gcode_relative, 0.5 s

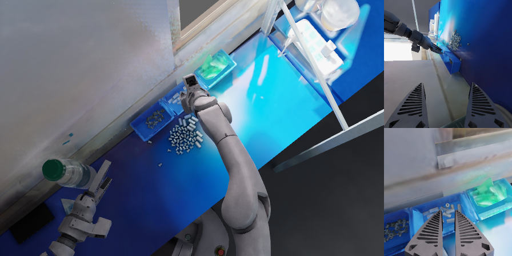R 666 122 58, 35 34 -87, 71 -71 0, 33. L 281 255 150, 93 0 -37, -37 2 -93, 119. Camera 271 -54 1393, 20 8 -98, 38 -93 0

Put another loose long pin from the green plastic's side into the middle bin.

T1 G91 G1 X-85.0 Y-48.1 Z19.9 A-3.1 B3.4 C-3.3 S33.1
